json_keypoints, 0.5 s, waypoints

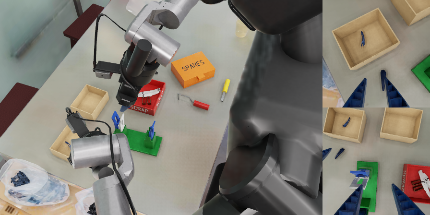R 398 -58 162, 33 9 -94, 21 -98 -2, 45. L 454 96 75, 48 -26 -83, -49 -87 -1, 27. Camera 85 414 937, 22 -53 -82, -92 -38 0
{"right": {"points": [358.8, -68.6, 274.8, 391.2, -26.2, 162.5, 404.6, -90.3, 161.2]}, "left": {"points": [396.3, 128.1, 175.0, 442.6, 75.9, 74.5, 466.0, 117.0, 75.1]}}

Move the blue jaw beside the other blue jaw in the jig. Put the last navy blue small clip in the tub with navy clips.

{"right": {"points": [379.9, -23.0, 286.5, 404.2, 12.0, 169.8, 411.2, -52.1, 169.8]}, "left": {"points": [363.0, 131.5, 151.6, 407.3, 77.6, 51.0, 431.9, 119.0, 51.2]}}
